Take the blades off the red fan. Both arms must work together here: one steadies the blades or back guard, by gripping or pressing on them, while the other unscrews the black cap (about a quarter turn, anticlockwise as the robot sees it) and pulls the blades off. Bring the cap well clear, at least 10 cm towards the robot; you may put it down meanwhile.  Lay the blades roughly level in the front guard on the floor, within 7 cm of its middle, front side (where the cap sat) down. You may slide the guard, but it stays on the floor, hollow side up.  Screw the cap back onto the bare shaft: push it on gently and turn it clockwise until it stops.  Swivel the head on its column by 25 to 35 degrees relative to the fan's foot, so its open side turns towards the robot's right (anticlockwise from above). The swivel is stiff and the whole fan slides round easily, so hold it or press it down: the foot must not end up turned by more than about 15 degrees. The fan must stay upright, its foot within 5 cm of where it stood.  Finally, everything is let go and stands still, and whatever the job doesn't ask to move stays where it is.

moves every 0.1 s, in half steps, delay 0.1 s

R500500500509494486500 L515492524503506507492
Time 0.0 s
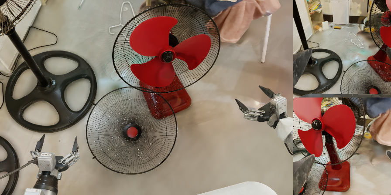C565 R589734363449525582585504552102e642737217 L432729321511526596599500489102e457741173

R500500500517490471500 L533484548505512513492
R500504498518488465500e550446496 L542476562508514518494e417484533
R500504498513492478500e540454496 L528484543506510511500e433476518
R500506498517490467500 L530490541504512511492
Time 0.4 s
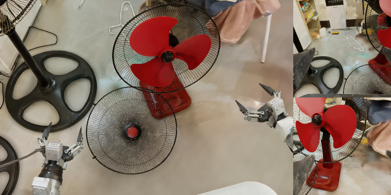C565 R589733364448525581580481557102e648731216 L438725331516523596598510482094e447739178

R502504500527484451500 L532484552505512515492
R498502498533480444500 L540478562506514518494
R499504496520486463500 L528484541506510511500e439476534
R500506498520486463500 L526486540506510510492e437468536
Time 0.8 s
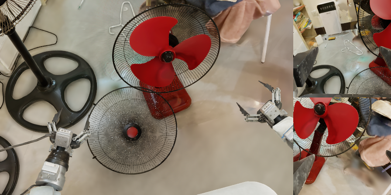C565 R590733364447527581561446558102e655722217 L444721341521521595594520474087e435736186

R502500500529482449500 L532488550505512515492
R502502498533482444500 L538482561504514517494
R500502498520488463500 L526484542504510511500
R498502498520486463500 L526484542506510511492
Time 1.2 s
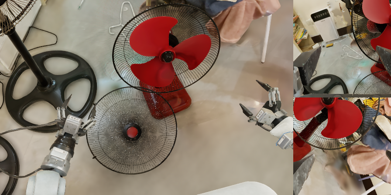C565 R591733365448529580532420550102e659716217 L450718350527520594590530468079e424732196

R498498500529482451500 L534482552507512516492
R498500500532482446500 L538476561506514518495e449472577
R498502498520488463500 L524484542504510511500e464476554
R497500497520486465500 L523484544506508511492
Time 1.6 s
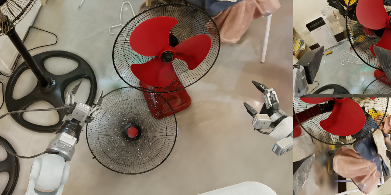C565 R591732365449530580501407536102e661712218 L456715359532520593584539462072e417729207

R498498500528484455500 L532484552507512514492
R500500500529482449500 L540476560507516516494
R498502498517488467500 L524484542504510511500
R472504508507498485500 L525482544506508511492
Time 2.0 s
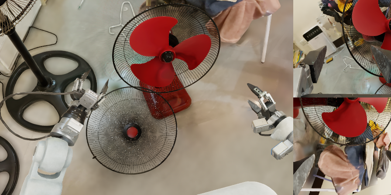C565 R591731366450532580467407516102e664708222 L462711370538519590576550457064e414728221

R445508519503504488500 L534484552505512515492
R424508520501502488500 L542478562507514516494
R444502513502500492500 L523480544506508511500
R446504513502500492500 L526484542504510511492
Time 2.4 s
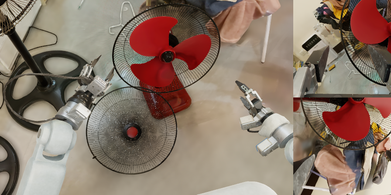C565 R581732370455534582460410516102e669705236 L468708380543520588567559454057e414728235

R440510520500504490500 L532482552505512515492
R424508520501502488500 L538476561507514516495
R446506511502500492500 L526482542506510510500
R448508511502500490500 L523484544506508510492
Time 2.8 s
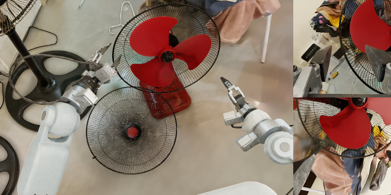C565 R572733374460536584455412517102e673701256 L474704389548521585557566451049e416727246

R440512520501504488500e465586585 L531486554505512515492
R432510530502506482500e432666569 L540478562506514518494
R437502525502506490500e431660546 L521482543504508511500
R423496524503502495500e418636558 L525490544502508509494
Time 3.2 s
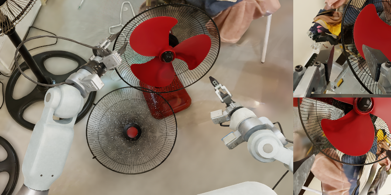C565 R564736377466540585448417518102e667711270 L481701399552523582547573450042e418724259

R427502525502504490500 L533492554504508511494
R429508528501504488500 L541488564506510511500
R447502519501502494500 L524492542503506507500
R451506520501502494500e424564531 L521502543
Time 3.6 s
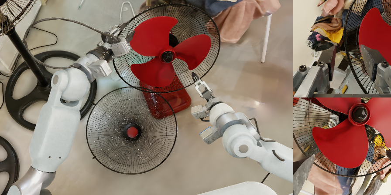C565 R549737381472540587443420518102e648735283 L488698410556524579538578450036e424721271

R444512525503506488500e404570537 L531510554500500502500
R431514526501506488500 L544512563
R449510518500502492500 L523508544
R456510525503502488500 L506502520
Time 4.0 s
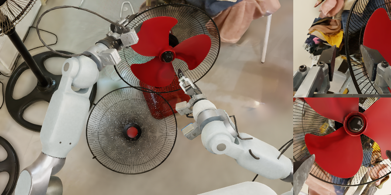C565 R538738386478541588438424519102e632744291 L495701420556525579537578449036e429720279

R456514533503502484500 L497498505
R448516532501500484500
R463512529503502486500e439518520
R476512528503500488500e459514510
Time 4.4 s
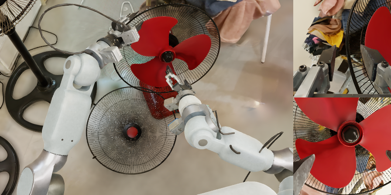C565 R530740391483540590430431518102e622747297 L494701420556525579537578449036e430720280

R489516524503498488500
R496510526503498488500
R496508520502498490500
R496504518504498493500
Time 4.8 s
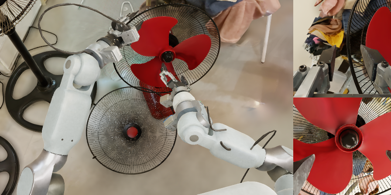C565 R528742396485541590425436516102e618748298 L494700420555525579537578450036e430720280

R495506515504498493500e489508496
R497506516502498492500e485510495
R497510514501500494500
R500506510
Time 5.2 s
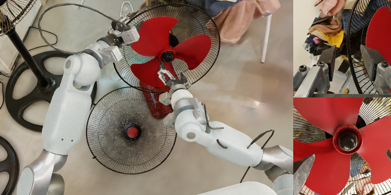C565 R528743398486539591422439514102e617748299 L494700420555525579537578450036e430720280

R499504504
hold
hold
hold
R496504518500498498480 L506504510
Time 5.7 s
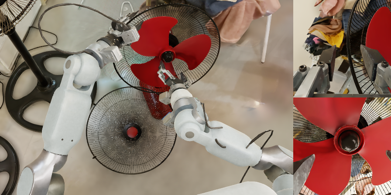C565 R528743399487539591421440514102e616748299 L494700420555525579537578450036e430720281

R493510531500498498480 L512508519
R496514540500500500465 L515510524
R494514540498502500476 L513510523
R496512538498502500470 L513508523
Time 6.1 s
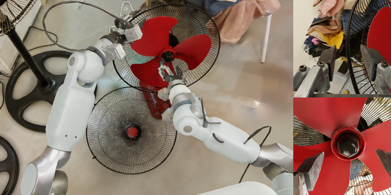C565 R526745405486539591421440513073e615748300 L497702424556525579537578450036e432720283

R494510536500500500481 L513510523
R498512530500500500488 L513510525500502500500
R498512526e485504501 L513510525
R499506516500500500460e488506497 L504508517500500500464
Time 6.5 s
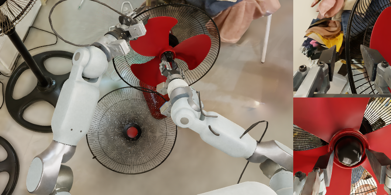C565 R525747412486539591421440514049e612747302 L500703429556525579537578450036e436719287

R501502506500500500460 L501504506500500500464
R500500502500500500460 L496502501500500500475
R500500502500500500460 L498502498498500502493
R502500500500500500460 L498502498498500502493
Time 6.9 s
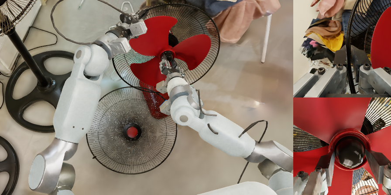C565 R525748412486539591421440514046e612748302 L500703430556524579537578450008e437719288

R502500500 L500502498500500500493
R500500500506486460490
R500500500512472423490
R500500502515464403490
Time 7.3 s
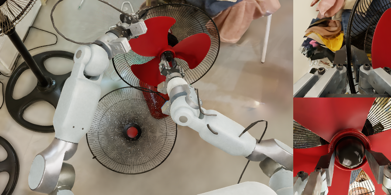C565 R524747412487539591411456506046e613745305 L500703430556524579537578450008e437719288

R502500502516460397490
R502500502516460395490
R502500502516460395490
R502500500512472423490
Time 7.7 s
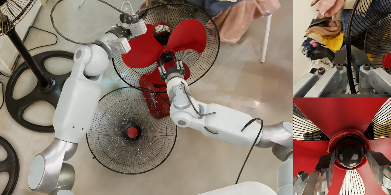C565 R522748412490537592411537475046e620730316 L500703430556524579537578450008e437719288

R504500501509482451490
R502500500506488464490e508434539
R502498500505488468490e508426541
R504498501504488470490
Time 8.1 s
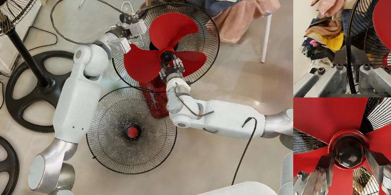C565 R521748411490536593429562468046e622719323 L500703430556524579537578450008e437719288

R504498499504490474490
R502498498504494482490
R502498500502498490490e497452522
R503498497e497452522
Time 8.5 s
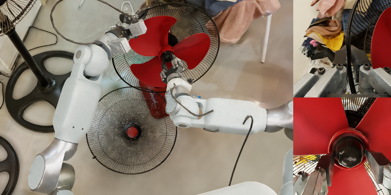C565 R521748411490536593438571466046e622713327 L500703430556524579537578450008e437719288

R503496497
R505494485
R507490475e507470508
R506492481e503460513
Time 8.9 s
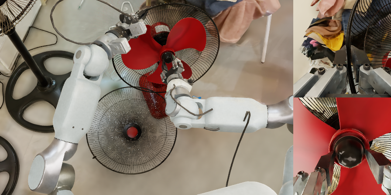C565 R522748409491536593439572466046e622707329 L500703430556524579537578450008e437719287

R499488484
R502490482
R502494480e500466508
R504494482e497456512
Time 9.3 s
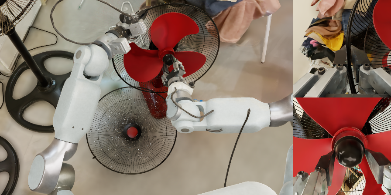C565 R523747405491537593439571466046e622701331 L500703430556524579537578450008e437719287

R501488486
R499490484
R499496484e496470507
R502496490e496470507
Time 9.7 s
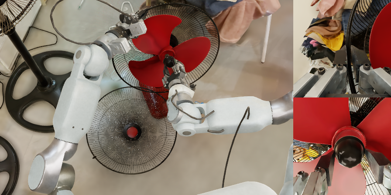C565 R523745402491536593439571466046e622697332 L500703430556524579537578450008e437719287

R498494498
hold
hold
hold
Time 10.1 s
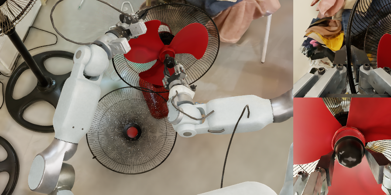C565 R523745402491536593439572466046e621694333 L500703430556524579537578450008e437719287

hold
hold
hold
hold
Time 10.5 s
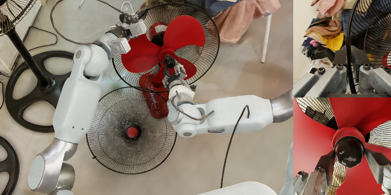C565 R523745402491536593439572466046e621694333 L500703430556524579537578450008e437719287

hold
hold
hold
hold
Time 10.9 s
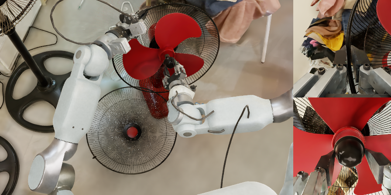C565 R523745402491536593439572466046e621694333 L500703430556524579537578450008e437719287

hold
hold
hold
hold
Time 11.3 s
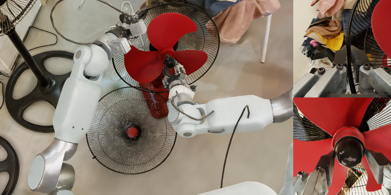C565 R523745402491536593439572466046e621694333 L500703430556524579537578450008e437719287

hold
hold
hold
hold
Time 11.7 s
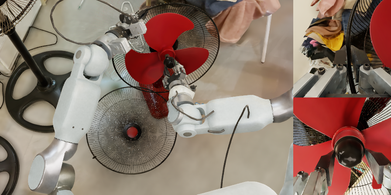C565 R523745402491536593439572466046e621694333 L500703430556524579537578450008e437719287

hold
hold
R504490472494502501490
R510480443487506501490
R507468430485506503490e501464504
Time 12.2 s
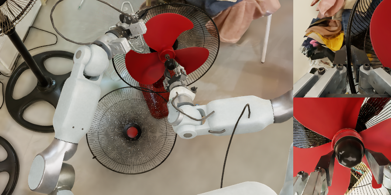C565 R525744397494540591438570465046e622692333 L500703430556524579537578450008e437719287

R501476455489502502490e496452509
R507488457487502503490
R522508443479508504490
R521508441479510504490e488418510
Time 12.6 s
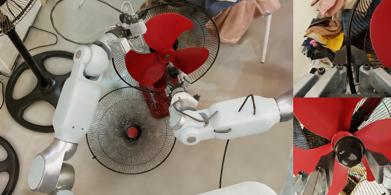C565 R527742387496549587436565460046e622687334 L500703430556524579537578450008e437719287

R523520462483508503490e490426506
R529542478483508503490
R538564477477510503490
R537568479477510503490e516486493
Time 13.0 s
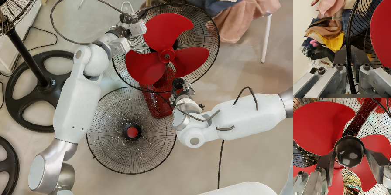C565 R532749380499561579431557455046e621677334 L500703430556524579537578450008e437719287

R536568485479510502490e511480494
R538564494482508500490
R525542497487506501490
R528546494485508501490
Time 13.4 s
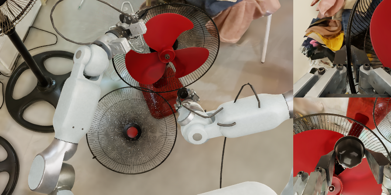C565 R539762377503572569427549452046e625676333 L500703430556524579537578450008e437719287

R529560488481508502490e511498494
R537572490479510504490e514500493
R528546496487508501490
R529544498487508501490
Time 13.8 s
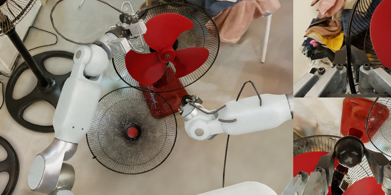C565 R544773374504580560424542450046e627677332 L500703430556524579537578450008e437719287

R531558490481508502490
R541572488479510502490
R526548493487508501490
R528548492485508501490
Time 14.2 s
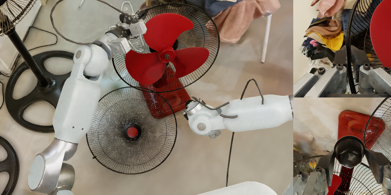C565 R549784373506586550421535450046e630680330 L500703430556524579537578450008e437719287

R529558488481508502490
R539570488479510502490
R528550492485506501490
R530548492485508501490
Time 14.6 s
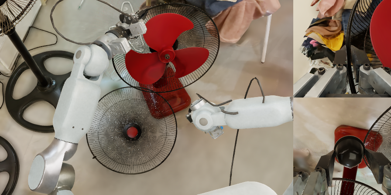C565 R553794370506591540418528449046e632683329 L500703430556524579537578450008e437719287

R531558490483508503490
R539570488479510502490
R530548492486508499490
R530548494486508499490
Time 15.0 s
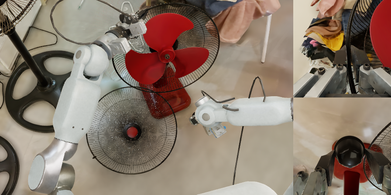C565 R558804368506595529415521451046e633686328 L500703430556524579537578450008e437719287

R529560488481508502490
R538570486479510502490
R530548492487508501490
R528548494487508501490
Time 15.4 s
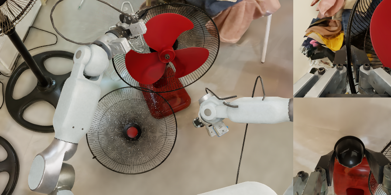C565 R564816366506598517413514453046e633689328 L500703430556524579537578450008e437719287

R529560490483508503490e489514506
R537572488482508500490e482518506
R530548494488506499490
R524550495490506500490
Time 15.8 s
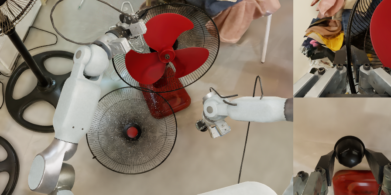C565 R569827364505600507410508456046e631693329 L500703430556524579537578450008e437719287

R520562494487506501490
R527576489485506501490
R524552495492504498490e476514509
R517552497e469516512
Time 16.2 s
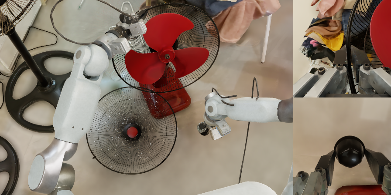C565 R572839362504600499409503459046e627698329 L500703430556524579537578450008e437719287

R506558501498502500490
R510564500
R513556499
R508532500
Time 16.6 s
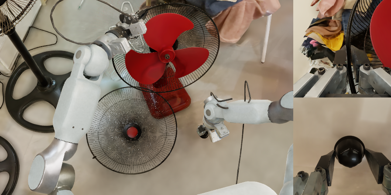C565 R572849363504600498409503459045e622702331 L500703430556524579537578450008e437719287

R504526499
R502526500e476506507
R502528498e474506509
R508522502
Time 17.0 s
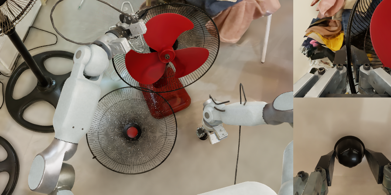C565 R572854362504600498409503459045e618705331 L500703430556524579537578450008e437719287

R507516504
R504512499
R502514498
R502516500
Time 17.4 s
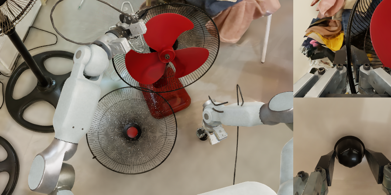C565 R573856363504600498409503459045e616706332 L500703430556524579537578450008e437719287

R502518498e483506504
R502512498e485500505
R504506501500500500517
R503500505500500500517
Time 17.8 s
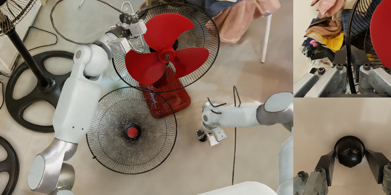C565 R573859362504600498409503459046e614707332 L500703430556524579537578450008e437719287

R503500503500500500515
R502500502500500500505
hold
hold
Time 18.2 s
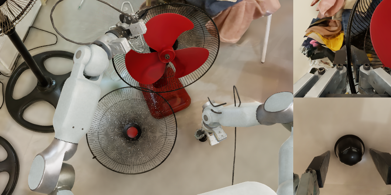C565 R573859362504600498409503459060e615706332 L500703430556524579537578450008e437719287

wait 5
R500452500
R500406500
R490378508503500503500
R478378506507500504500
R465382509515502507506
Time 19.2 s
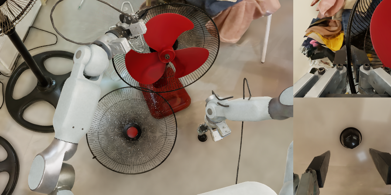C565 R574842364505600500408504460060e622695332 L500703430556524579537578450008e437719287

R456384513521504509506
R448386515527504510511
R440388520530504513508
R439392520530504513510e540476478
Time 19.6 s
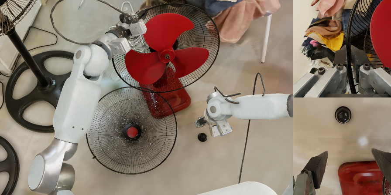C565 R565816369499598519407506465071e632683329 L500703430556524579537578450008e437719287

R440392520530504511507e533486479
R437392519532504511509
R438392521532506513506
R440392522532506513507
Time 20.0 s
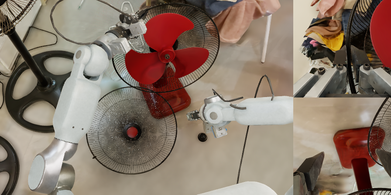C565 R554795374494591541405507470080e637679326 L500703430556524579537578450008e437719287

R442392522532504511500
R440394520532504511505e495500503
R440394522532504511500e488506508
R440396520530506511500
